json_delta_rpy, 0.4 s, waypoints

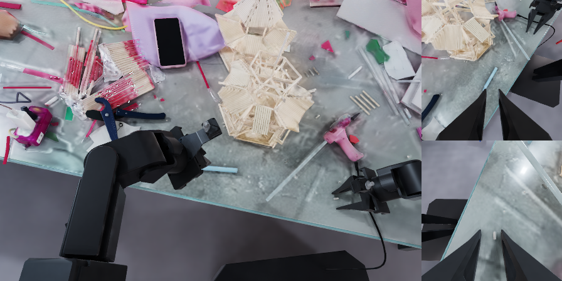R 289 1 13, -1 63 -78, 100 2 0, 35. L 374 331 137, 22 -60 -77, -94 -35 0, 21. Camera 152 368 699, 42 -9 -90, -10 -99 5

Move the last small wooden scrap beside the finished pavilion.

{"right": {"position": {"x": 4.3, "y": -1.2, "z": -6.0}, "rotation": {"roll": -0.5, "pitch": -0.1, "yaw": -0.6}, "grip": 0.32}, "left": {"position": {"x": 0.0, "y": 0.0, "z": 0.1}, "grip": 0.22}}
